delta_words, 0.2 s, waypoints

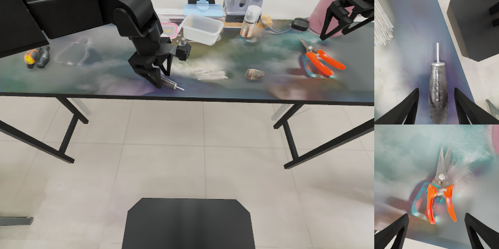R 419 273 450, -3 100 8, 94 0 35, 77. L -64 343 337, 23 97 -10, -40 0 -92, 49. Base. Camera 363, 1 87 49, 100 -2 0

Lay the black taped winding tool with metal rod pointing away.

R right 0 open 1 L left 3 down 2 tipaway 0 open 1
